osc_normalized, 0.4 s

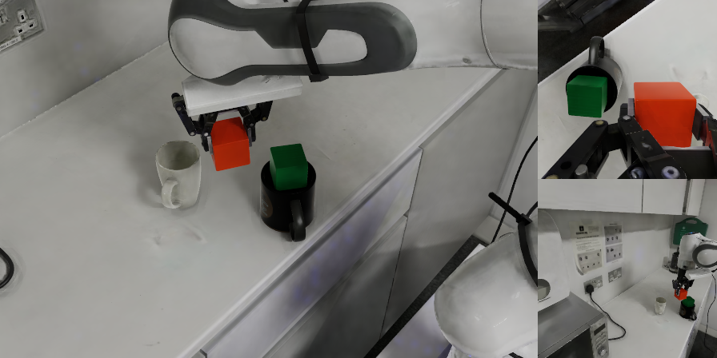R 417 75 208, -1 -3 -100, 52 85 -3, 50. Camera -89 538 839, 47 -51 -72, -73 -68 0

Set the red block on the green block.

[-0.052, -0.282, -0.014, -0.004, 0.005, -0.076, 0.77]
